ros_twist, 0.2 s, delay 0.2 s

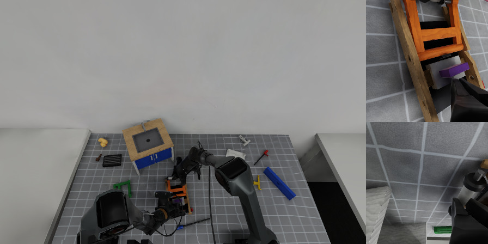R 320 21 27, -8 50 -86, -99 -15 0, 12. L 176 -4 30, 45 -48 -76, -22 -88 42, 0. Camera -78 -27 965, 63 1 -78, 1 -100 0

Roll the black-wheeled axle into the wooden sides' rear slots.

right_twist: {linear: {x: -0.001, y: 0.001, z: -0.003}, angular: {x: 0.00, y: 0.00, z: 0.00}}
right_gripper: {position: 0.025}
left_twist: {linear: {x: 0.000, y: 0.000, z: 0.000}, angular: {x: 0.00, y: 0.00, z: 0.00}}
left_gripper: {position: 0.000}
